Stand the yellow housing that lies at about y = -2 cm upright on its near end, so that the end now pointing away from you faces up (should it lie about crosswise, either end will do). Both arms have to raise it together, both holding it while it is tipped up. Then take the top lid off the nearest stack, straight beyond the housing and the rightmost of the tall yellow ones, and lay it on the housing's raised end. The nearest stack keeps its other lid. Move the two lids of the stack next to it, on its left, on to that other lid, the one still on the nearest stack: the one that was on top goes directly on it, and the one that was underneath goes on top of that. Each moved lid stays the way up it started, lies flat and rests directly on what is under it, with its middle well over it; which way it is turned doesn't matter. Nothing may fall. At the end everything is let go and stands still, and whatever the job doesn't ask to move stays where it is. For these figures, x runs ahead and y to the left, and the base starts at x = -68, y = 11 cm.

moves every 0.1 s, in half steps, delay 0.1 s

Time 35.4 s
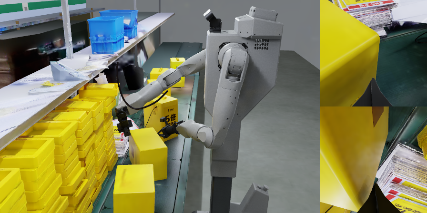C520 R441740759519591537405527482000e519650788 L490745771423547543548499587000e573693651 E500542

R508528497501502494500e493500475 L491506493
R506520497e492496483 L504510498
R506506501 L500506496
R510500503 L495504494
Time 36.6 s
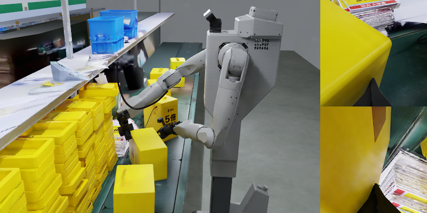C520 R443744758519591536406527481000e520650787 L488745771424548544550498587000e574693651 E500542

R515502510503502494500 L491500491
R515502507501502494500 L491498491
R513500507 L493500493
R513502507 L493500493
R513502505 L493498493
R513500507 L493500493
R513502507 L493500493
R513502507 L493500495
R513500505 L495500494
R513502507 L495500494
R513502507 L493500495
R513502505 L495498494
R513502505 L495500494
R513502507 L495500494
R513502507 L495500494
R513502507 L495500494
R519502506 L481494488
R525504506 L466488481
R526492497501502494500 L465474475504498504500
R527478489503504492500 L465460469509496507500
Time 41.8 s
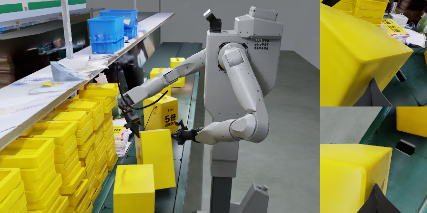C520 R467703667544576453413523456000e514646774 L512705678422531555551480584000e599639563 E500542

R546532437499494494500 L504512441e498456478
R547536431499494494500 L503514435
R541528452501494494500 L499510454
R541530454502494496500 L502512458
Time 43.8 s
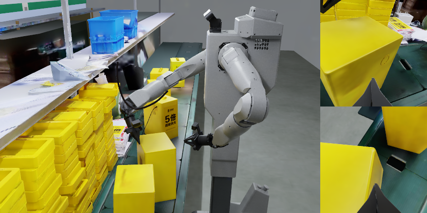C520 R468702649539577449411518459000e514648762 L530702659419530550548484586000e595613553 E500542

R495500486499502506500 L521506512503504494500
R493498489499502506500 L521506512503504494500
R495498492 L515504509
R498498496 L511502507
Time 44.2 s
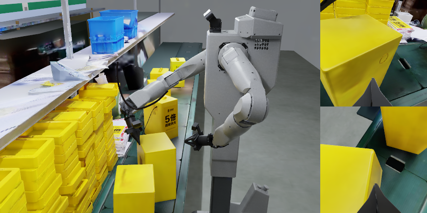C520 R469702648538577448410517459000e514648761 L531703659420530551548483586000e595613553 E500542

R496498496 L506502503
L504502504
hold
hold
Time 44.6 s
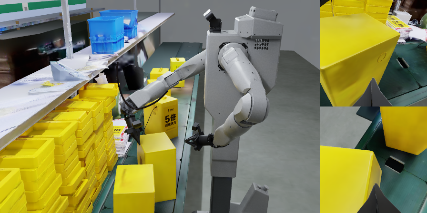C520 R469702647537577448410516459000e515648762 L532703660420531552549482586000e595613553 E500542

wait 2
R497492530502504502518
R496484559502508504518
R492480581502508504514
R486492564502508502500
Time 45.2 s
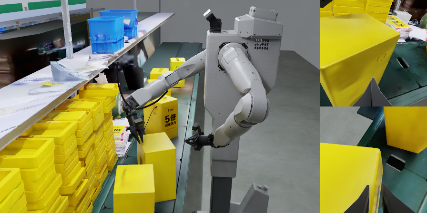C520 R470699654535578448409515461017e515648769 L532703660420531552548482586000e595614553 E500542

R488488560502508502500
R494478559502508504500
R497470569500506504500
R490484555500506502500
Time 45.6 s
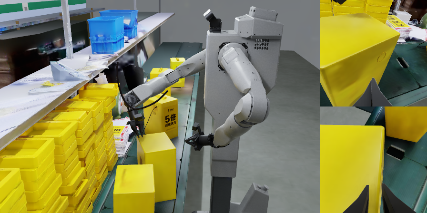C520 R469696666531579448407513465017e516648781 L532703660420531552549482586000e595614553 E500542

R486484560502508502500
R490476563502508502500
R495466569500506504500
R489478553502506502500e514498543
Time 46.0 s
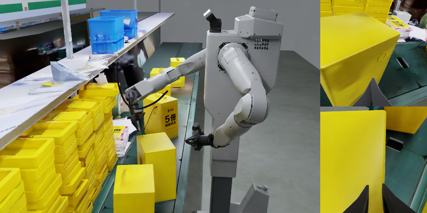C520 R468692677527581447405512470017e518646792 L532703660420531552549482586000e595614553 E500542

R488478556502506502500e514498541
R494474557500506502500
R501470566500506500500
R498482555502506500500
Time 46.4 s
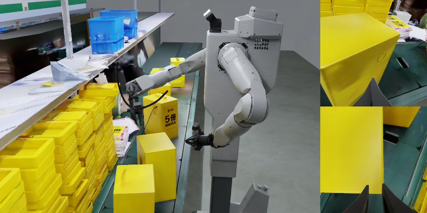C520 R466687688523582447404510474017e521645801 L532703660420531552549482585000e595614553 E500542

R489468567502506502500
R490448583502508502500
R486430600502508502500
R473426611502510504500
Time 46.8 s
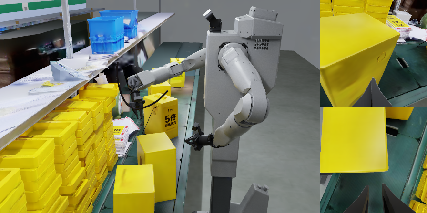C520 R465679702520583447403509478017e524641813 L532703660420531552549482586000e595614553 E500542

R475428607503510506500
R482428602502510504500
R486428600502508502500
R482428600502508504500
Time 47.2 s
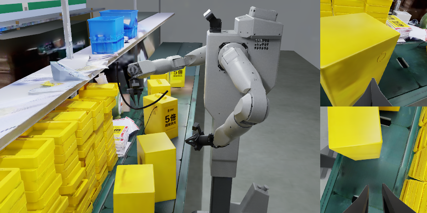C520 R460666722514584448402507484017e529632826 L532703660420531552549482586000e595614553 E500542

R480426601502508504500
R482426600502508504500
R480426601502508504500
R480426601500508504500
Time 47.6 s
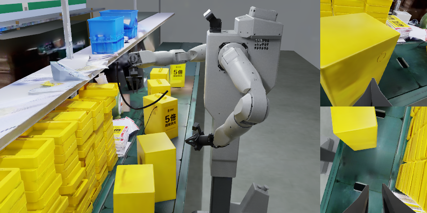C520 R457653741510586449401505490017e534624837 L532703660420531552549482586000e595614553 E500542

R475438585500508504500
R469452570500506502500
R466462562502506502500
R480474536
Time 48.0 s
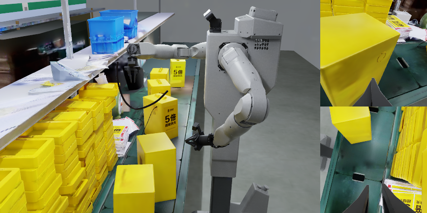C520 R451642756505586449400503495017e537617842 L532703660420531552549482585000e595614553 E500542

R469478533
R456480543500502502500
R443476548500506504500e484468498
R461482530e488468499
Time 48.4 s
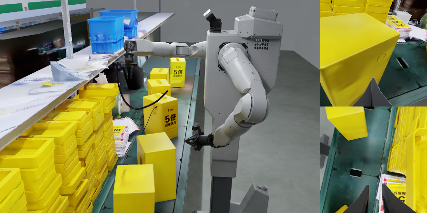C520 R444640764503587450400502497017e535614842 L532703660420531552549482585000e595614553 E500542

R466480522
R468484519
R469488515500502500500
R475492513
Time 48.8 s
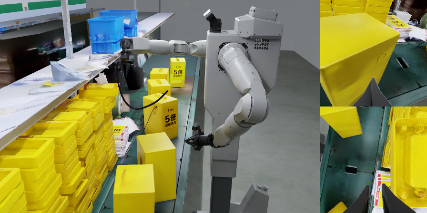C520 R437637768502586450400501498017e533610841 L532703660420531552549482585000e595614553 E500542

R481494510
R485494508e492478499
R487494507e494474503
R485486508
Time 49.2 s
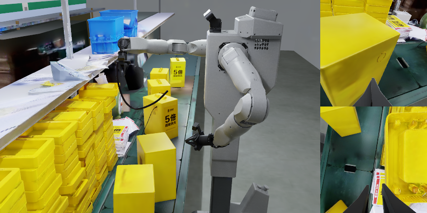C520 R435639770503587451400503498017e531608840 L532703660420531552549482585000e595614553 E500542

R483482510
R487488507
R492494501
R498496500
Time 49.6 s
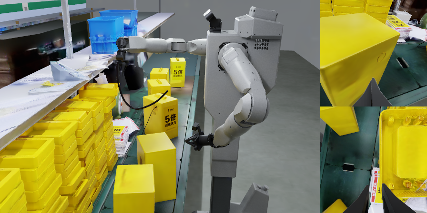C520 R432637772502587451400501499017e530606839 L532703660420531552549482585000e595614553 E500542

R502494498e502488504
R502494500e503488506
R498490500
R498494502
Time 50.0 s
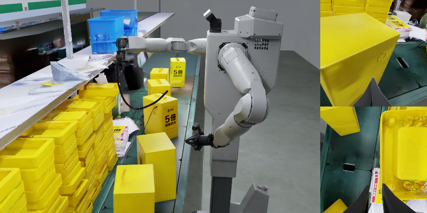C520 R432637771502587451400502498017e530605839 L532703660420531552549482585000e595614553 E500542

hold
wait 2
R498518476
R495534452500502500500
R494538446
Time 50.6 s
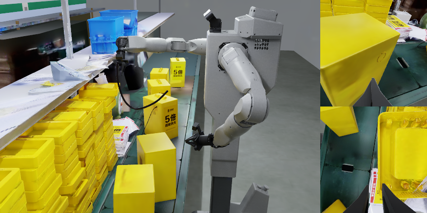C520 R430637769500587450400499500017e529606838 L532703660420531552549482585000e595614553 E500542

R500550440
R498554438
R499546448
R502554460
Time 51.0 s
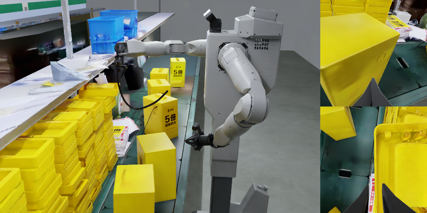C520 R429645758501587450400500499017e526610834 L532703660420531552549482585000e595614553 E500542

R501558474
R503548486
R504538496
R502528498
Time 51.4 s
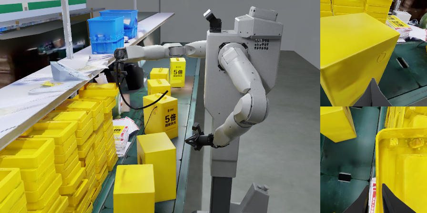C520 R430654755502586450400502499017e525613832 L532703660420531552549482585000e595614553 E500542

R500522498
R500518498
R502514498500500500482
R502510498500500500482
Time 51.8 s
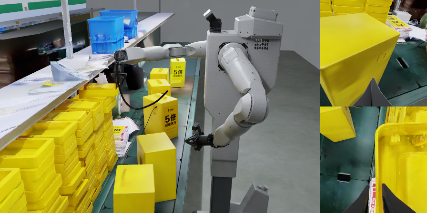C520 R429655755501586450400501500005e525614832 L532703660420531552549482585000e595614553 E500542

R502508498500500500495
R504508500
R504510500
R504508500
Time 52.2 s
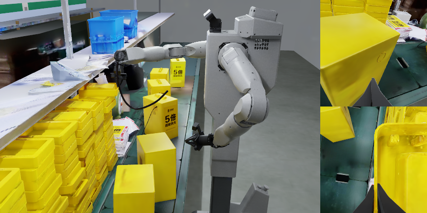C520 R429655755500586449400499499004e526614832 L532703660420531552549482585000e595614553 E500542

R502478500500500504496
R502450500501500510496
R502456502501500508496
R496470502501500506496
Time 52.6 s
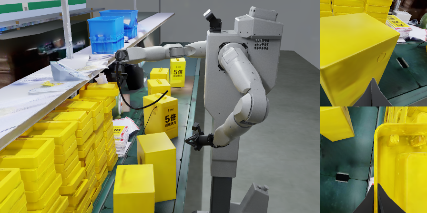C520 R431654755499587451400499499004e526614833 L532703660420531552549482585000e595614553 E500542

R490476501499500506496
R490480499
R490482499
R492482499
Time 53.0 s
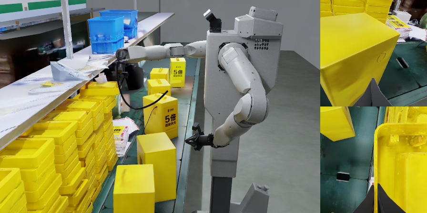C520 R431653755499587451400498499004e527613834 L532703660420531552549482585000e595614553 E500542

R494484501
R496490500
R498494500
hold
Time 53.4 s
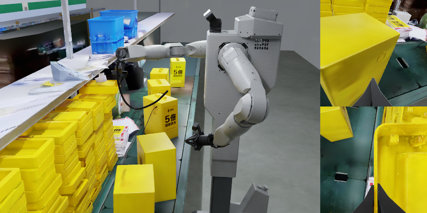C520 R430651755497587450400496500004e527613834 L532703660420531552549482585000e595614553 E500542

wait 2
R527498489500496500496
R556496478500490500496
R574496472500488498496
R552502482500492498496
